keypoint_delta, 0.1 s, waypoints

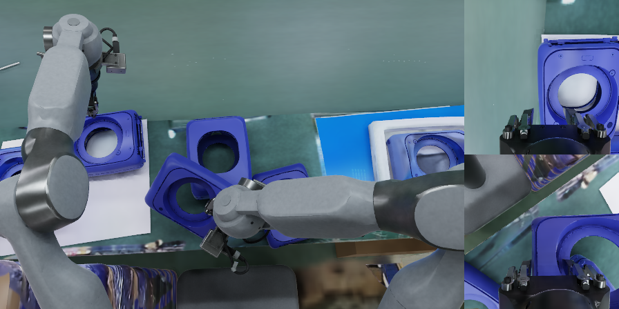R -33 955 152, -15 98 14, -85 -20 49, 47. L -378 906 436, -23 97 -3, 15 1 -99, 48. Camera 1045, 0 95 32, 100 0 0

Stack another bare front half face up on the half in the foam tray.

R509466504461490525535508481 L500499501501501494499501503
